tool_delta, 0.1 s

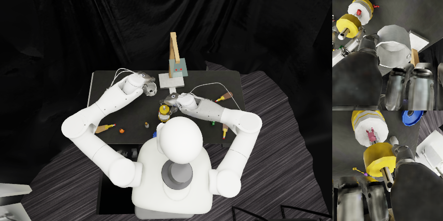R 8 1095 413, -21 97 -13, 53 0 -85, 60, tips -48 -67 203, -46 -139 202, -17 -80 100, 3 -81 93, 21 -87 83. L -99 991 514, 2 100 0, 25 -1 97, 69, tips -44 65 201, -45 149 201, -13 80 100, 8 81 93, 26 87 83. Camera 1275, 1 94 35, 100 -1 0

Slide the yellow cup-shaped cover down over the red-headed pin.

R501499508500500500457 L500500500500500500456t500500500
